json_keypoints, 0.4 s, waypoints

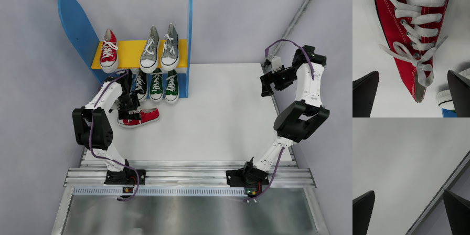R 398 -434 188, 39 23 -89, 50 -87 -1, 85. L 330 261 94, -2 5 -100, 98 20 -1, 86. Camera -110 24 859, 47 3 -88, 0 -100 -3
{"right": {"points": [351.8, -461.3, 294.8, 371.8, -388.0, 188.1, 424.6, -479.2, 187.4]}, "left": {"points": [332.1, 255.3, 214.4, 382.0, 271.3, 94.1, 278.0, 250.2, 94.9]}}

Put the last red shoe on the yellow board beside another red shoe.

{"right": {"points": [351.6, -462.2, 294.4, 371.6, -387.8, 188.2, 425.2, -479.5, 187.2]}, "left": {"points": [320.9, 239.6, 233.3, 384.8, 240.3, 118.7, 295.2, 297.3, 118.3]}}
